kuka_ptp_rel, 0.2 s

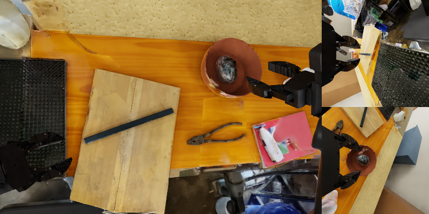R joints -37 -62 13 -81 -14 55 64, 547 -519 139, 52 30 -80, 50 -87 0, 79. L joints -56 57 -59 -135 -109 -53 2, 364 -2 127, 24 -72 -65, 95 31 0, 39. Camera 330 4 858, 17 -31 -94, -7 -95 30

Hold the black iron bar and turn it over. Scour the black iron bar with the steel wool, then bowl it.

END
